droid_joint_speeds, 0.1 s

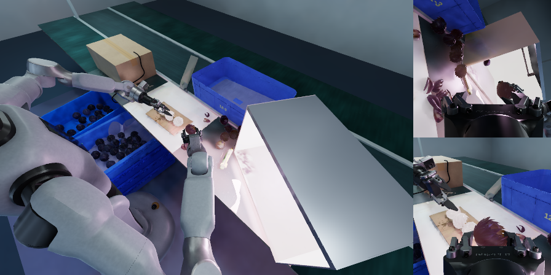R joints -36 25 -22 112 57 -13 -14, 500 -94 205, 56 74 -38, 80 -61 -1, 55. L joints 5 -29 62 -86 -123 31 35, 510 70 206, 24 -95 -21, -27 -28 92, 79. Camera 139 -503 872, 45 37 -81, 65 -76 1

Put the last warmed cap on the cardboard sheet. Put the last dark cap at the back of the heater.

[-0.89, -0.64, 0.45, 0.34, 0.33, 0.48, 0.78, 0.86, 0.11, 0.62, 0.04, -0.22, 0.13, -0.22, 0.23, 0.22]
